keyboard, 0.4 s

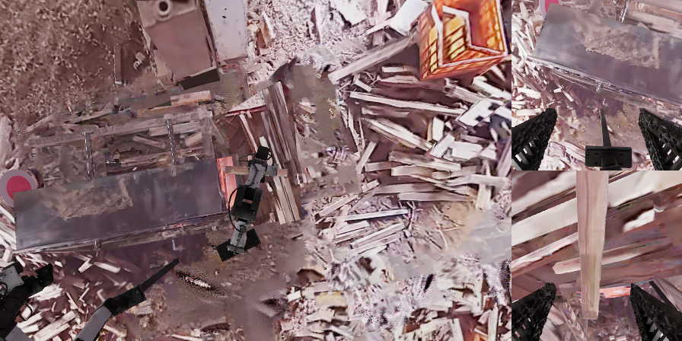R 11 1355 155, 0 100 1, -3 1 -100, 86. L -811 967 -268, -23 87 42, 90 2 45, 94. Camera 1497, 0 99 12, 100 0 0

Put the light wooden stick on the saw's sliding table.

R> d1 r1 x1
